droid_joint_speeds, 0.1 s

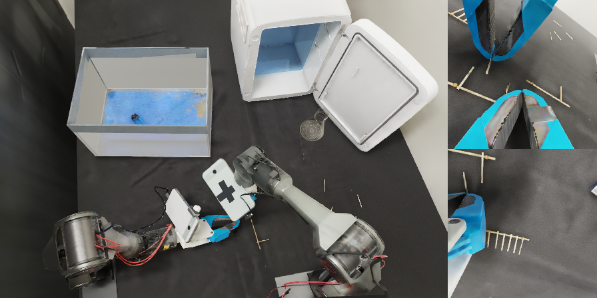R joints 27 101 -74 4 67 55, 229 -91 23, -1 4 -100, 81 58 1, 1. L joints 6 106 -13 1 -61 105, 149 -66 20, 34 -82 -46, -70 -55 46, 0. Camera 20 -30 968, 36 1 -93, 7 -100 1

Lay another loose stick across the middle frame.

[0.06, 0.12, -0.13, 0.05, 0.02, 0.34, 1.00, 0.00, 0.00, 0.00, 0.00, 0.00, 0.00, 1.00]
